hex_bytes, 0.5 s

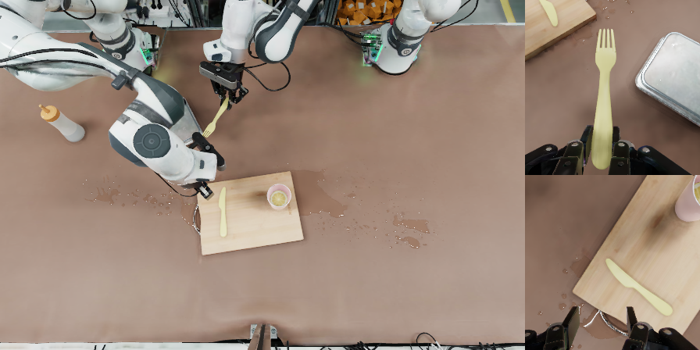R -199 881 286, 7 100 6, 68 0 -73, 50. L -144 912 590, -22 91 -35, -87 -3 48, 21. Camera 1043, -2 94 34, 100 2 0

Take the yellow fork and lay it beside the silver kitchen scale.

7C38D98F08135EC3F969F6C1A8089B9F28463EEFFA
